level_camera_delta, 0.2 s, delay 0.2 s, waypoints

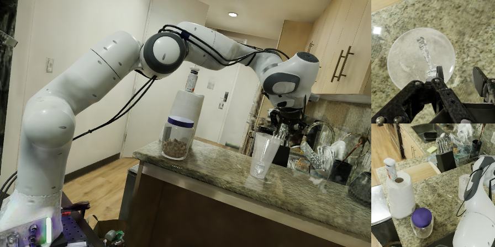R 438 135 968, 24 81 53, 79 15 -59, 42. Camera 352, 4 19 98, 97 -23 0

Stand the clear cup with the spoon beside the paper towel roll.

R505520515501499500501
